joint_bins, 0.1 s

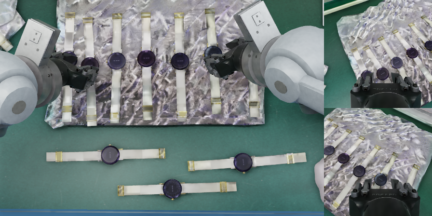R joints 15 58 -86 80 102 -30 14, 605 -104 49, 39 26 -88, 56 -83 0, 48. L joints -14 -47 86 -88 -108 27 -22, 581 143 48, 42 -21 -88, -45 -89 0, 45. Camera 309 -8 855, 23 1 -97, 1 -100 -1

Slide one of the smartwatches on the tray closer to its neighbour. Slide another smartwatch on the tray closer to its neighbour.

130 129 124 128 130 130 127 119 128 128 128 128 128 128 128 113
